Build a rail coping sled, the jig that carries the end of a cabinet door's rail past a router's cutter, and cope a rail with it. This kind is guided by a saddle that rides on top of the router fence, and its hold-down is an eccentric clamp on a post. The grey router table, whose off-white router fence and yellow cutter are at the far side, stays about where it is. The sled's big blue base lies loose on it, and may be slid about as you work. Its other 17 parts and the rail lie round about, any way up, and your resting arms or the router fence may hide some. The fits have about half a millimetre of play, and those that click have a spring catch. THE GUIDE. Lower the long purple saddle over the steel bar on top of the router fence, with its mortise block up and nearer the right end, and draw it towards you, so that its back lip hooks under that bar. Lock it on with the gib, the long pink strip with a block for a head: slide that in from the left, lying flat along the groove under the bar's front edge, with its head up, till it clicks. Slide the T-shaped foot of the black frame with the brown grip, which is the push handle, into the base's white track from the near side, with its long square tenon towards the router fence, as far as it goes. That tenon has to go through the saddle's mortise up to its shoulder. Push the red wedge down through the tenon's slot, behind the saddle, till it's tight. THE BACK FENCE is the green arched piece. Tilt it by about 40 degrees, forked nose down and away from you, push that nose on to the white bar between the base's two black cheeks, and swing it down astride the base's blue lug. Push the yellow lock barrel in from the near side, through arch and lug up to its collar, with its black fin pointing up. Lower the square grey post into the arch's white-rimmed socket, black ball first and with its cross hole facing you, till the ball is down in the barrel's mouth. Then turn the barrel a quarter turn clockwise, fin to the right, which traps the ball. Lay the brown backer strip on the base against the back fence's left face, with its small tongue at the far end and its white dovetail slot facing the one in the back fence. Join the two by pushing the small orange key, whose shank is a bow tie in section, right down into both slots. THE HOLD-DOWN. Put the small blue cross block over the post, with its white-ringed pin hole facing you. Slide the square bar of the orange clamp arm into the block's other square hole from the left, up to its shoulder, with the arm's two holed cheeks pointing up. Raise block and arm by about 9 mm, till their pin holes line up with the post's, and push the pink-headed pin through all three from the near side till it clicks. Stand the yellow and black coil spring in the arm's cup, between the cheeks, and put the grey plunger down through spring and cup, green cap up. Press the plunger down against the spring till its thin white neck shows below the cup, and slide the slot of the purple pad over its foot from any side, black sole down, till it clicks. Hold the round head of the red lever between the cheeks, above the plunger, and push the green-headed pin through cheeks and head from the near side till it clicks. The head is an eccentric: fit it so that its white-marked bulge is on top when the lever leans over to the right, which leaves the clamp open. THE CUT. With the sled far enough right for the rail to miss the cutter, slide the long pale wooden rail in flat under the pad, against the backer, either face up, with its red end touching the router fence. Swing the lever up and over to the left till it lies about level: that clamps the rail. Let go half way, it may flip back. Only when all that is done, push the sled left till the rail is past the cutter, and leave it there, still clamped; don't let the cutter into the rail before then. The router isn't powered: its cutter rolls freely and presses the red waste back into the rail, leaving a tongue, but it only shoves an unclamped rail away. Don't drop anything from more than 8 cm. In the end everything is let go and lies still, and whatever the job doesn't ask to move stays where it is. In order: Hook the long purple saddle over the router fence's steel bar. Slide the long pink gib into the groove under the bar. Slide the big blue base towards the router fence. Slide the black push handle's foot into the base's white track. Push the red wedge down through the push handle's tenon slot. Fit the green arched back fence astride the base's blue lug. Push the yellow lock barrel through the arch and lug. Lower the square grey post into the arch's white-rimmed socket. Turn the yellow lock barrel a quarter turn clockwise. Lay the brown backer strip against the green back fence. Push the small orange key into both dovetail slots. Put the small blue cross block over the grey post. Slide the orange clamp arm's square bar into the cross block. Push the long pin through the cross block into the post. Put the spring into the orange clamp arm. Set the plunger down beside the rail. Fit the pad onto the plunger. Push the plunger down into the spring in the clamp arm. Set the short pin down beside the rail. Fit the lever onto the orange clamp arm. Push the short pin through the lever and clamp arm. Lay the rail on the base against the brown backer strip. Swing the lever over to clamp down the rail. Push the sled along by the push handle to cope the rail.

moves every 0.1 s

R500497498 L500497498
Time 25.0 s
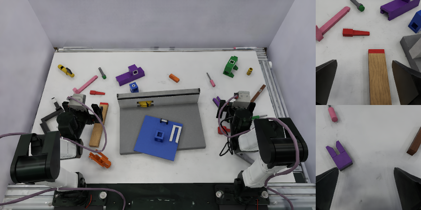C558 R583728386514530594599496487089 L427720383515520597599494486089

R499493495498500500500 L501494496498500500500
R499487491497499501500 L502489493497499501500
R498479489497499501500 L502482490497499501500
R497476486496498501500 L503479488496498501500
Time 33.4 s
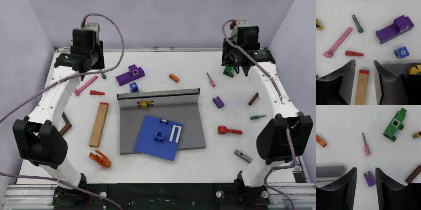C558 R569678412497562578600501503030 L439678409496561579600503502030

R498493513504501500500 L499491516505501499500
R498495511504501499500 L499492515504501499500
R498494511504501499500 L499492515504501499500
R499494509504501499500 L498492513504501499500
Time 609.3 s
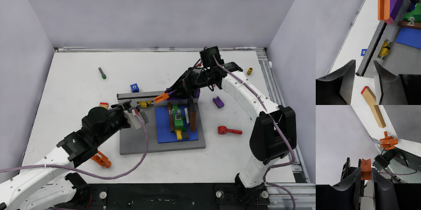C558 R509684374420559513547574452017 L476681360560526576547565441030

R507509508517496477490 L449509500478479499500
R509512508517496475490 L449511499478480498500
R510513508516495474490 L450510498479480497500
R511513509516495474490 L452510497479480496500
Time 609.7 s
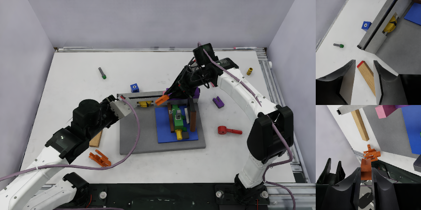C558 R509688375434572519564568464017 L461684362543540581561553441030

R511512509516494473490 L456508495480481495500
R512512509516494473490 L458506495480482494500
R512511509516493473490 L459507495481482493500
R513510510516493473490 L460509494481483492500
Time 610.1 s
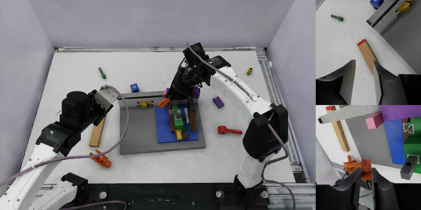C558 R510693376450583525580555477017 L447686362529552581575540448030

R514509511516493474490 L463509493481484491500
R514508511515493474490 L465507493482484491500
R514506511514493475490 L470505494484485490500
R513505511514492475490 L472504494486486490500
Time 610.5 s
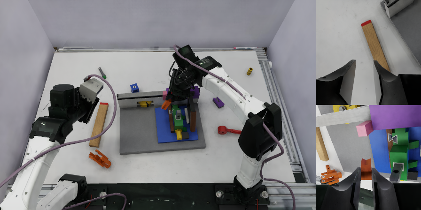C558 R511697377467589532592538489017 L435689362518563576587526458030

R513504511513493477490 L474504493487487490500
R513503511512493478490 L476502494488488491500
R513501511511494479490 L479501494489489491500
R512499512511494481490 L482500495491490492500
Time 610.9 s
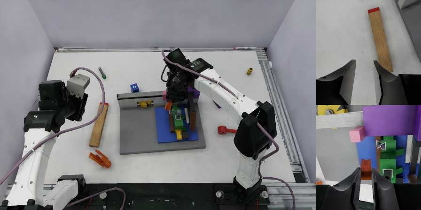C558 R512701378480591537598522499017 L426691362512570571594515469030

R511498510510495482490 L484500494492491492500
R511497510510495484490 L485499495493491492500
R510496510509496485490 L487498496494492493500
R510495510508496486490 L489497496494493494500
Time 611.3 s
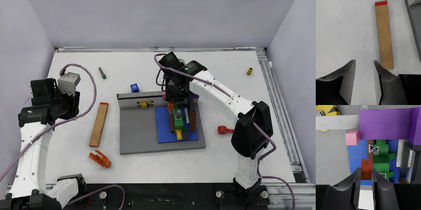C558 R513702378489590542599509505017 L420692362509574567597508478030

R509494509507498489490 L495496496496496495500
R508496508505499492490 L497495496497498496500
R507497507504499495490 L498495496498498497500
R507500508504500495490 L498495497498498497500
